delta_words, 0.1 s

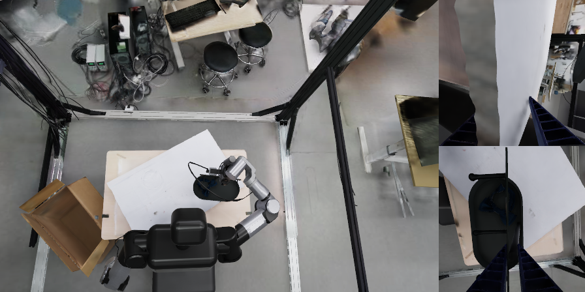R 218 1775 366, -26 96 2, 8 0 100, 17. L -191 2106 21, 62 46 63, 33 -89 33, 55. Camera 2152, 11 95 30, 99 -12 0

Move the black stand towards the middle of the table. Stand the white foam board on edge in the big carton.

R right 24 up 22 near 6 cw 2 close 17 L left 4 up 32 near 1 tipaway 3 tipright 3 close 41
